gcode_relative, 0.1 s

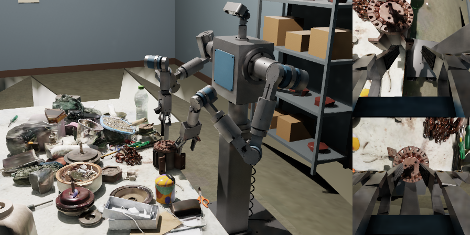R 390 -14 167, 1 0 -100, -1 -100 0, 41. L 322 98 125, -9 -54 -84, -99 -6 14, 57. Camera 941 1680 909, -32 -88 -34, -94 34 0

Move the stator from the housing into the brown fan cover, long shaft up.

T1 G91 G1 X-0.4 Y-0.4 Z-0.2 A0.0 B0.0 C0.0 S39.7
T2 G91 G1 X0.1 Y0.3 Z0.3 A0.0 B0.0 C0.0 S55.9
